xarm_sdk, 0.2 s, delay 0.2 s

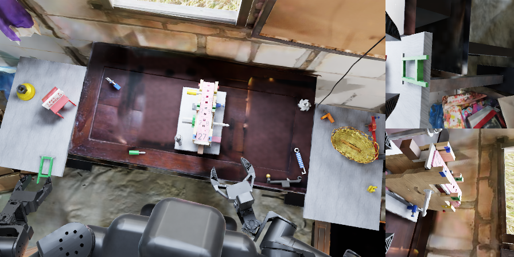R 294 -98 163, 86 45 -23, 47 -89 -1, 94. L 129 557 62, 70 5 -71, -7 100 0, 66. Camera 148 -8 1376, 19 3 -98, 16 -99 0
right.set_servo_cartesian([294.2, -98.4, 163.1, -178.1, -76.6, 25.9])
right.set_gripper_position(850)
left.set_servo_cartesian([128.7, 557.4, 61.5, 179.7, 44.8, -176.3])
left.set_gripper_position(592)

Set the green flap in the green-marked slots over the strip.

right.set_servo_cartesian([294.2, -98.5, 163.1, -178.4, -76.6, 26.2])
right.set_gripper_position(846)
left.set_servo_cartesian([128.5, 561.3, 56.8, 179.4, 45.0, -176.6])
